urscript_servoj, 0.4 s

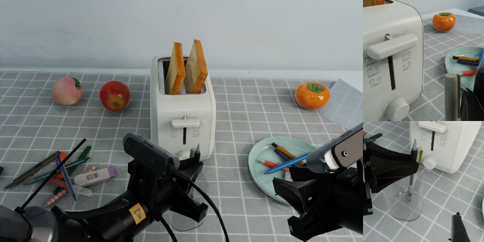R joints 35 58 -29 -18 7 17, 261 -130 195, 71 44 -55, 53 -84 2, 27. L joints -41 106 -35 0 -56 -6, 339 -5 129, 73 -65 -21, -65 -76 6, 9. Camera 16 29 525, 74 -3 -67, -1 -100 3
servoj([0.6047, 1.0063, -0.5007, -0.3133, 0.1301, 0.2945]) # right
rq_move(185) # right
servoj([-0.7145, 1.8574, -0.6150, 0.0059, -0.9742, -0.1018]) # left
rq_move(232) # left

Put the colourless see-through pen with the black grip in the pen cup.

rq_move(183) # right
servoj([-0.7191, 1.8942, -0.6026, 0.0053, -1.0105, -0.1073]) # left
rq_move(244) # left
